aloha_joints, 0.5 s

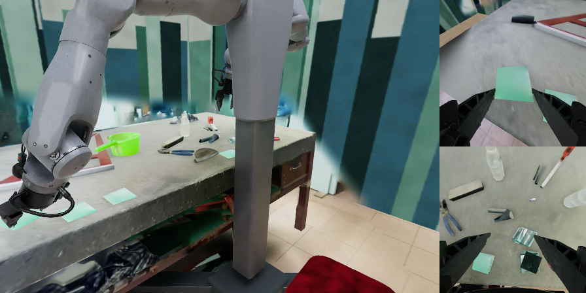R joints -24 -22 -7 -128 132 18 -66, 319 -188 177, 26 0 -97, 0 -100 0, 81. L joints 48 -11 58 -60 -147 -34 -33, 129 679 42, 59 27 -76, 42 -91 0, 70. Camera -546 720 384, 67 -67 -31, -71 -71 0
[0.830, -0.184, 1.004, -1.048, -2.568, -0.597, -0.570, 0.84, -0.415, -0.390, -0.118, -2.237, 2.304, 0.322, -1.157, 0.99]

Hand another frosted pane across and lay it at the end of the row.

[1.016, -0.320, 0.958, -0.894, -2.748, -0.588, -0.648, 0.69, -0.414, -0.390, -0.118, -2.237, 2.304, 0.322, -1.157, 1.00]
